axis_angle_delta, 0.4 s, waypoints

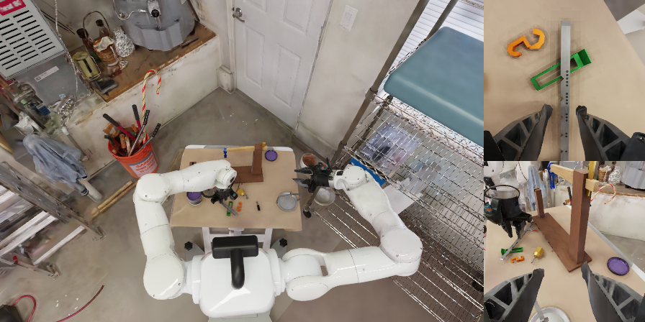R 431 -271 237, 38 76 -53, 89 -45 -1, 39. L 393 62 52, -9 4 -99, -75 65 10, 32. Camera -99 3 1283, 50 -3 -86, -3 -100 2

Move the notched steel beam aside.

right position: 0.0 0.0 0.0; gripper: 4.0
left position: -0.2 0.2 -3.7; rotation: -0.46 -0.89 -0.05 0.2; gripper: 3.1
